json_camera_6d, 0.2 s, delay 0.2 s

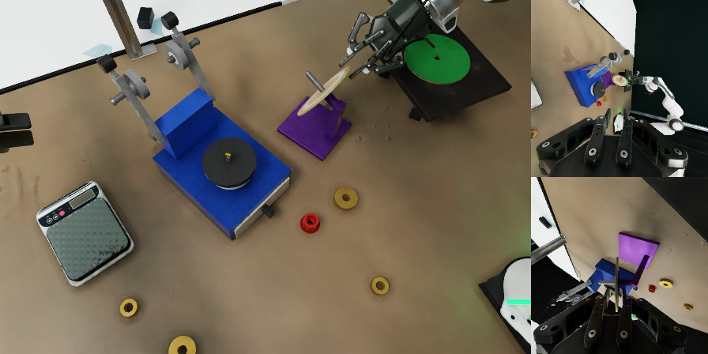R 174 -226 764, -70 58 42, 69 70 18, 30. L -309 -59 464, 82 -17 54, 38 -56 -74, 30. Camera 788, 0 -43 -90
{"right": {"position": [0.174, -0.226, 0.764], "rotation": [0.189, -0.415, 0.890, 0.687, 0.703, 0.182], "gripper": 0.030}, "left": {"position": [-0.309, -0.059, 0.464], "rotation": [-0.431, -0.813, 0.390, 0.375, -0.555, -0.742], "gripper": 0.030}}

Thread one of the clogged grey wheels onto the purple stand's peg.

{"right": {"position": [0.199, -0.253, 0.740], "rotation": [0.223, -0.440, 0.870, 0.701, 0.692, 0.170], "gripper": 0.070}, "left": {"position": [-0.309, -0.059, 0.464], "rotation": [-0.431, -0.813, 0.390, 0.376, -0.555, -0.742], "gripper": 0.030}}
